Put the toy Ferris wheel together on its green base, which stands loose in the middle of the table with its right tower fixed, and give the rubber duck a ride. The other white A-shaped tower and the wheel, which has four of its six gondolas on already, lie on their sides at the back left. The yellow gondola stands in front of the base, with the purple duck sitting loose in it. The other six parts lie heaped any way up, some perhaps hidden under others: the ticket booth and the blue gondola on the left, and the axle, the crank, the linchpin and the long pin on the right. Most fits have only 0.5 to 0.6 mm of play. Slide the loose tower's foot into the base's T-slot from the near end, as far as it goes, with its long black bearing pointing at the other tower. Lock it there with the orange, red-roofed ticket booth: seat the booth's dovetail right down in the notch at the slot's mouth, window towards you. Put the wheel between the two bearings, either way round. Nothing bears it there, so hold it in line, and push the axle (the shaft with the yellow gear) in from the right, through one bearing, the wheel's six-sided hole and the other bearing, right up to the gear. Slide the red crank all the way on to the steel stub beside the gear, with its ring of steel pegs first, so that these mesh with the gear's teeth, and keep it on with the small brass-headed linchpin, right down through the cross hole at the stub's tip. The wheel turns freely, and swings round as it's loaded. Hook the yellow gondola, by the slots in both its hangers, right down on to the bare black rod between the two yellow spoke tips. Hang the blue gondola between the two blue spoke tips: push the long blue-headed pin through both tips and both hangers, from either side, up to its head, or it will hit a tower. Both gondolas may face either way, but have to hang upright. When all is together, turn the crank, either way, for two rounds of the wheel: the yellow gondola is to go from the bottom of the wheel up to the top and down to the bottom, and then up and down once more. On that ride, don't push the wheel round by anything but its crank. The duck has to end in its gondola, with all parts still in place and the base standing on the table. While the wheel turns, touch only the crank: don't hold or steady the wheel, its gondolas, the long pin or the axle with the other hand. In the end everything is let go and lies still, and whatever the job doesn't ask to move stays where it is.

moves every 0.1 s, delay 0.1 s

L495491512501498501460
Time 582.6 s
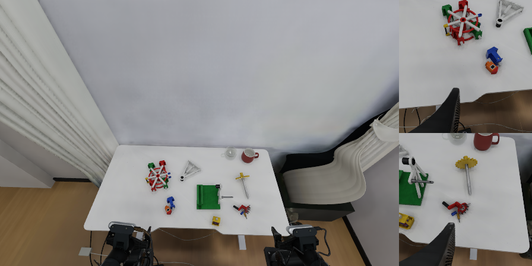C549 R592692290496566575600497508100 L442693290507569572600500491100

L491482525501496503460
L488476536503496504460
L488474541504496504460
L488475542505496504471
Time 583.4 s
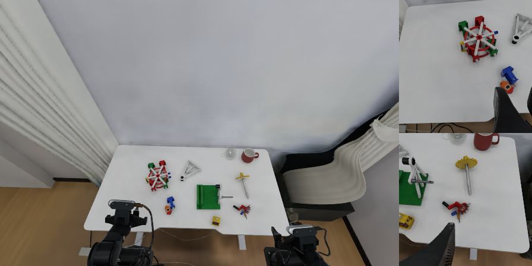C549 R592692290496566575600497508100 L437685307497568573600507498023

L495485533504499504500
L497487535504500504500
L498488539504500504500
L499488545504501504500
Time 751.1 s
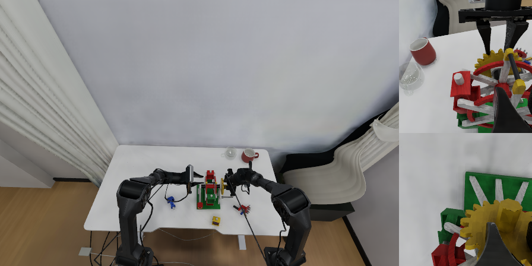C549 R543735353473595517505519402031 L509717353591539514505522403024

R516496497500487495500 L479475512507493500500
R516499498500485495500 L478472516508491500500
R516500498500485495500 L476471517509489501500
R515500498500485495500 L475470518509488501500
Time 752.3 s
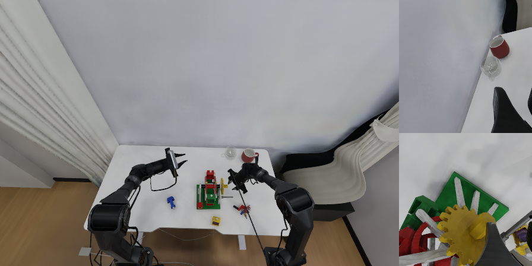C549 R552734351477597504556517419031 L486685368579529555535552422024

R518503495498481496500 L493498502501497500500
R520502494498478496500 L497503501
R521502494497476496500 L497503500
R521502494497476497500 L498503500
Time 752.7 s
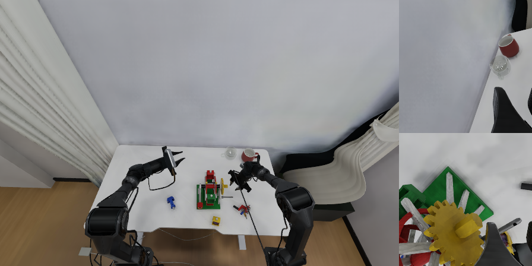C549 R555734350478598499573516433031 L483682369577527558537554425024

R521502493497476497500 L498503500
R521502493497476498500 L498502500
R521502493497475498500 L498502500
R521502493497475499500 L498503500
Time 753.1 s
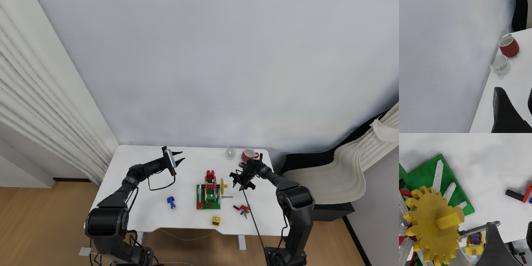C549 R559734349480598492589515456031 L483682369577527558537554425024

R521503493496476499500 L498503500
R521505493496476500500 L498503500
R520506493496476500500 L498503500
R520508493496476501500 L498502500
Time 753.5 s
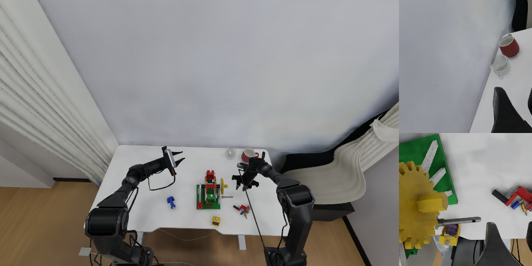C549 R563734347481597485597516482031 L483682369577527558537554425024

R520509493496476501500 L498502500
R520512493496477502500 L498502500
R520514492496477503500 L498502500
R519518493496477504500 L498502501
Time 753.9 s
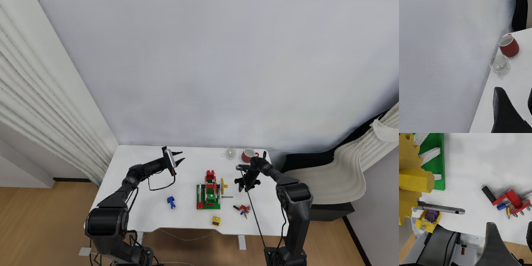C549 R567737346483596478598520509031 L483683369577527558537554425024

R519522493496477504500 L498502501
R518529492496477505500 L498501501
R518535490496477506500 L498502501
R517536491497480506500 L498501501
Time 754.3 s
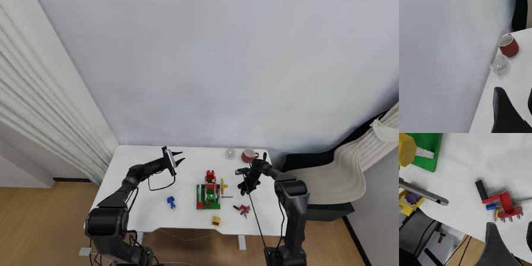C549 R571745344483594470590527534031 L483683369577527558537554425024

R515533492498483505500 L498501501
R513528492498487504500 L498502501
R510521492498491503500 L498502501
R510518491498493502500 L498501501
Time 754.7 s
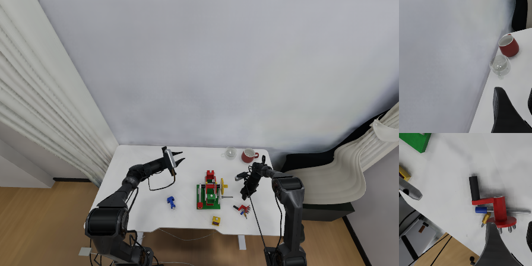C549 R574755343483592465579534551031 L483683369577527558538554425024

R509515491498495502500 L498501501
R508514491498496502500 L498501501
R508512492498497501500 L498501501
R507511492498497501500 L498502500
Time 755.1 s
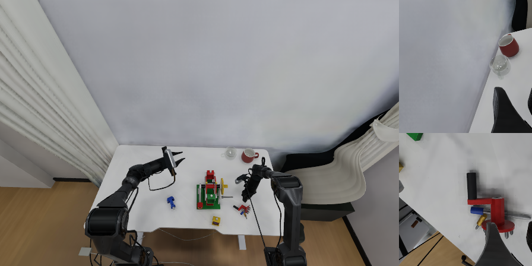C549 R575759341483592464574536557031 L483683369577527558538554425024

R507510492498497501500 L498502500
R507511492498497501500
R507509492498499501500
R506506493
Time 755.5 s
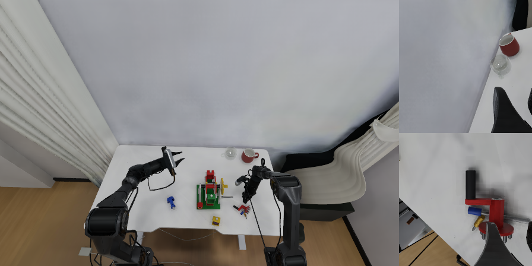C549 R576762341483591463570537560031 L483683369577527558538554425024

R505504494
R505503494
R505502494
R505502494
R504502494497501499500
R504502494497501499500
R504502494
